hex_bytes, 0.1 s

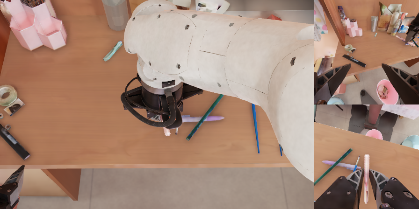R -14 661 330, 0 100 0, -98 0 -21, 11. L -304 604 202, 21 59 78, 96 1 -27, 80. Camera 703, -3 88 47, 100 4 0

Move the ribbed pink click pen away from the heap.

7F783B83580D7F983AED5800800800800800800000
